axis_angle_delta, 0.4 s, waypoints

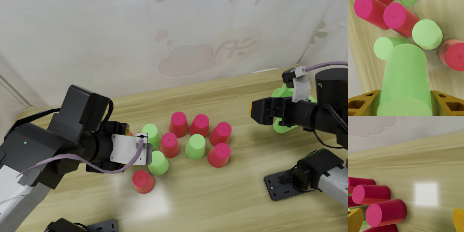R 189 -232 150, 62 36 -70, 4 -90 -44, 87. L 170 133 168, 16 -38 -91, -91 29 -28, 45. Camera -5 61 713, 37 -10 -92, -25 -97 0

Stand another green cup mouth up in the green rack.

right position: -1.1 8.3 0.9; rotation: 0.32 -0.57 0.76 39.5; gripper: 8.8
left position: -1.3 -2.0 2.0; rotation: -0.94 0.09 0.33 39.1; gripper: 3.5
